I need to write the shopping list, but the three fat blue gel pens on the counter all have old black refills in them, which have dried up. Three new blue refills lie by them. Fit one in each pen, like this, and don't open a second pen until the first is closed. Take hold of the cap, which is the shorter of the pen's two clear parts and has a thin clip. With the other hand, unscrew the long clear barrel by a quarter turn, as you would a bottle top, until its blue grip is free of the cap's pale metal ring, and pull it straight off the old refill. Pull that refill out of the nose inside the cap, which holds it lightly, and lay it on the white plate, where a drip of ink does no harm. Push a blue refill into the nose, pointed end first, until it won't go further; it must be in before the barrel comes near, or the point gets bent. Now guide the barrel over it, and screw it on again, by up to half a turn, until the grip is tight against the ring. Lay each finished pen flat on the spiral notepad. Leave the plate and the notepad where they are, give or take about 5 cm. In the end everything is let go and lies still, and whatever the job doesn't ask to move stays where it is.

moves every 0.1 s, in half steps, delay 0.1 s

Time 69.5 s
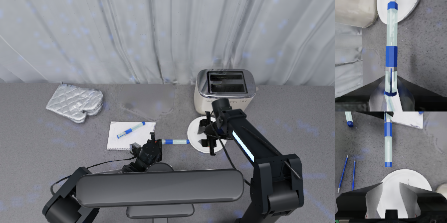C562 R528701319462592508498490599031 L489709318528562573497577436018

L502494504
L502494502
L500496502
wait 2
R470506498
R440512497
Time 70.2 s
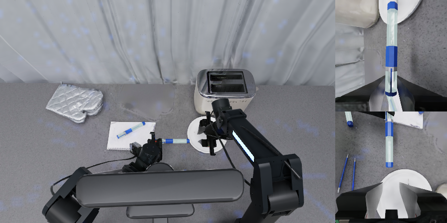C562 R527701318462592508497490599031 L490708319528561574496578437018

R446512497
R452520500
R446526501498502500500
R444524499
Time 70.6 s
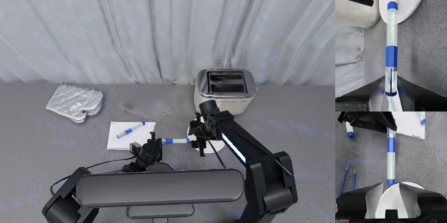C562 R517703318461592508496490599031 L489708319528561574496578437018

R454532504
R462544508
R476536505
R492516504
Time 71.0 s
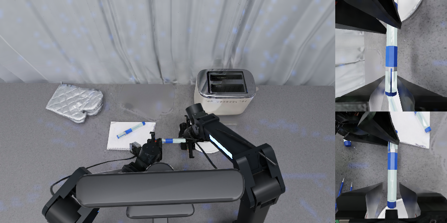C562 R507710318460592507495490599031 L489708319528561574497578437018

R502506504500504500468
R502506502500502498468
R502506500500502498481
R502506500498502498483
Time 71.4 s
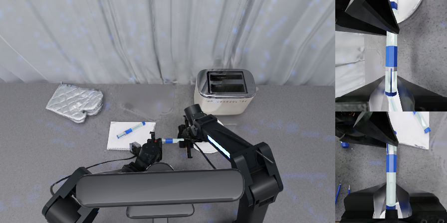C562 R507710318460591508496490599017 L489708319528561574496578437018

R502506498498502498484
R502504500500502498484
R504504500516502499490 L502500500484498499490
R504502502532504500490 L502500500468498498490
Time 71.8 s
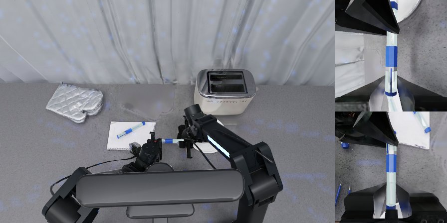C562 R507711318460591509497489599017 L489709319527563573496576436018

R504498506542504500490 L500498500458496496490
R502496506544504500490 L498498500458494496490
R502498504544504500490 L498498498456494496490
R502496506544504500490 L498498500458494498490
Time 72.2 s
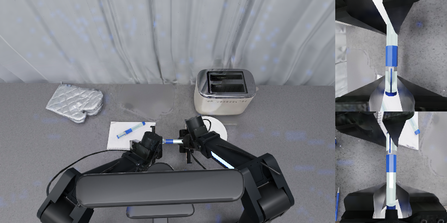C562 R507710318459584535501461592017 L489709319527581553498555417018

R504498504544502500490 L500502498456494496490
R504500502542502500490 L502502496456494496490
R502500502542502498490 L500502496456494498490
R502498502544502498490 L498502496456494498490
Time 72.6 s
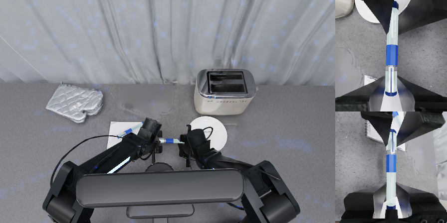C562 R508710319460571559504438578017 L490709319527591530501531405018

R500498500544500498490 L498504494454494498490
R500498498544500500490 L496504492454494498490
R514500497528498499490 L496502492470496498490
R530500498512496497490 L496502492484496499490
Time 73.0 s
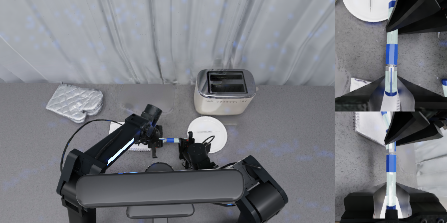C562 R509710319462553576507420560017 L490709319528596508503508400018

R554504499502494496490 L494502496494498502490
R566506499500494498490 L494506496
R568504500500494498490 L494506496
R566502499502492498490 L494506494
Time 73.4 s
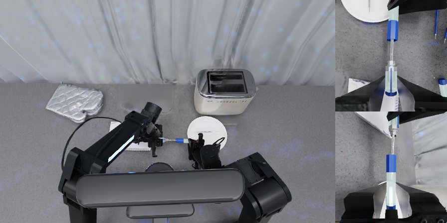C562 R522712320464555575507421561017 L490708320528596508503507400018

R566500499504492498490 L496506494
R566498501504492500490 L498504496
R538492504506492500490 L498504496
R514498493490490499490 L498504496
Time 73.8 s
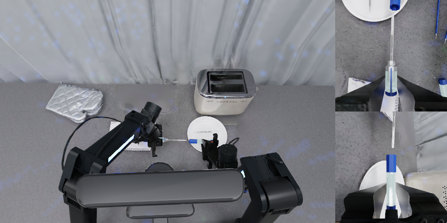C562 R536714320465556575507421561017 L490708320528596507504507400018

R505506480472490497490 L498502496
R499512472462492496490
R494518466458492496490
R490520463456492496490
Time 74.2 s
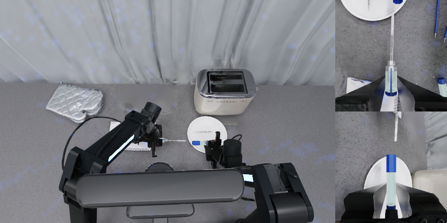C562 R536715317464569563504433574017 L490709319528596507504506400018

R488516465456494496490
R488516465458494496490
R492514466458496496490
R494516468456496496490
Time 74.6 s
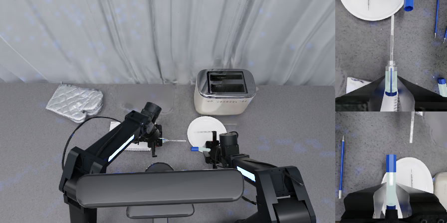C562 R535719311466586539499459591017 L489709319528596507504506400018

R492518466456496496490
R492520464456496496490
R492522464456496496490
R493526472468498498490
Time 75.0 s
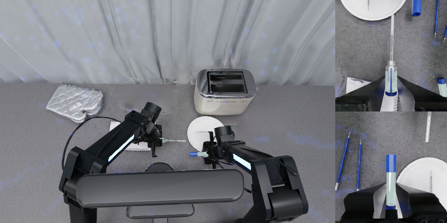C562 R534722307468593516497482598017 L489709319528596507504506400018

R495526480480498501490
R497522488488500501490
R494514496492500502490
R494512498494498502490
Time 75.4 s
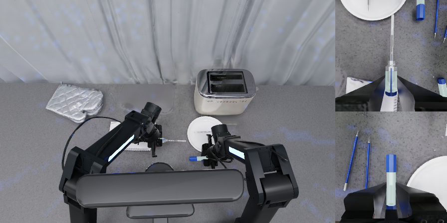C562 R534728303470595503496495600017 L489709319528596507504506400018

R494512496494498502490
R494512496494498502490
R494512496494498502490
R494506496
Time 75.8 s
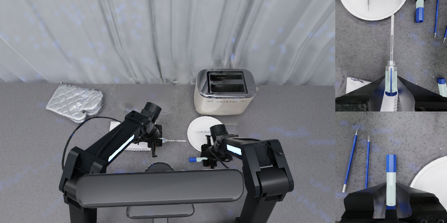C562 R533731303470595500496499600017 L489709319528596507504506400018

R496502496
R498502496
R498502496
R498502496
R500502496
R500502496
R500500496
R500500496
R500502496
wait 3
R500500498498500500514
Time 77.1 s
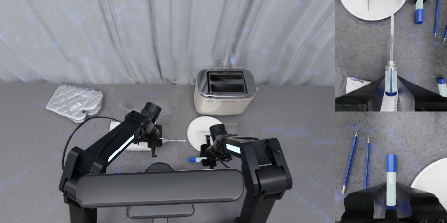C562 R533731303469595499496499600017 L489709319528596507504506400018

R500500498498500500513
R500500498498500500510
hold
hold
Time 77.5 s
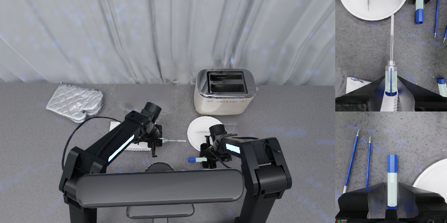C562 R533731302469595498496501600028 L489709319528596507504506400018

hold
R498468506
R495436510
R476416537504500506500
R461418556503500510500
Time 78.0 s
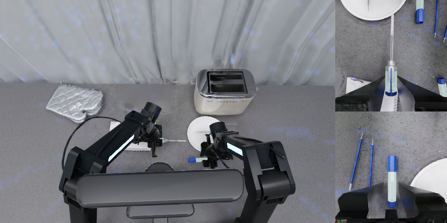C562 R533725303470595497495502600028 L489709319528596507504506400018

R451426564501502514500
R446430567499502514500
R435450551497502512495
R428466534497502510495
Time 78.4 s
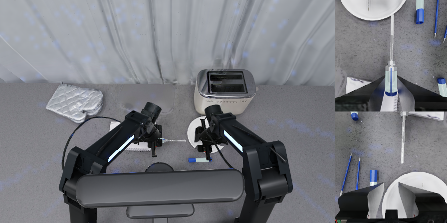C562 R523711317465594498494500600026 L489709319528596507504506400018

R439480519498502508494
R437492513500502506494
R428500506500502504495
R426504504
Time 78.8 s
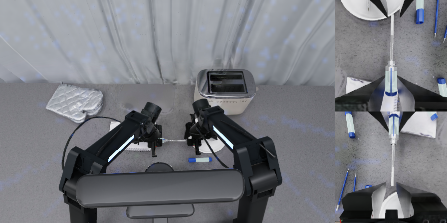C562 R513710318463593496494502600019 L489709319528596507504506400018

R456498508502504504500
R483494511504506504500
R495494512504504504495
R495492512504502504495
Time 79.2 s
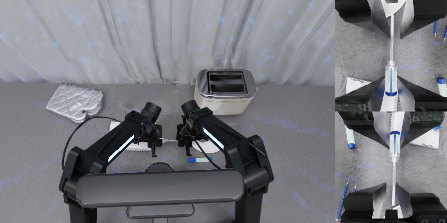C562 R506712317463593495494503600016 L489709319528596507504506400018

R495490512504502504494
R495490510504502504495
R496492508502502504495
R496494506502502502495
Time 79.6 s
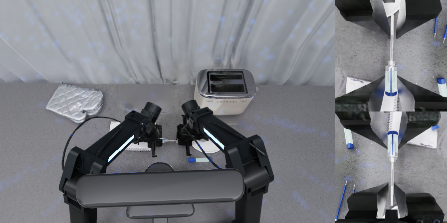C562 R506711318462593496495502600009 L489709319528596506504506400018

R498496504502500502495
hold
hold
hold
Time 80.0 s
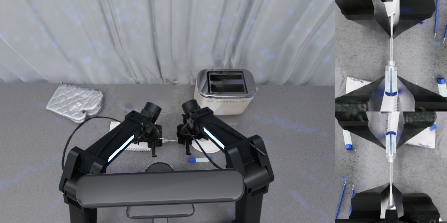C562 R506711319462592497495501600003 L489709319528596506504506400018

hold
R512500501500500500507
R526500501
R552504503
R574508504 L496502500
R580512504500500492500 L488504501
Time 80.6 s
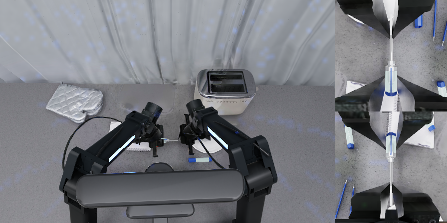C562 R508710319457590497494501600003 L492708319531595506503506400018

R593522513505502484500 L478506501500496508490
R595526519509502484500 L486504499
R573520520509498490500 L516496497500502494490
R569518526512498493500 L520494499500504492490
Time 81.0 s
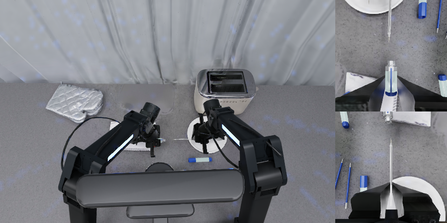C562 R524712322461592500497498600003 L487710319525597507505506400018

R569522530514498491500 L514494501500502494490
R569528530514500491500 L508496502
R568532532514500491500 L504498502
R564534531514498491500
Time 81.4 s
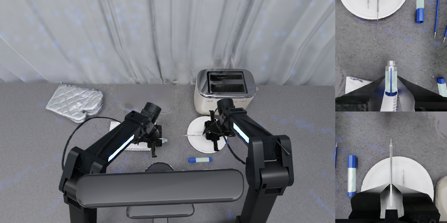C562 R538716328464593510498488599003 L489709319527596506504506400018

R561532529512498491500
R541524518508498492500
R524532509504498494500
R512540503
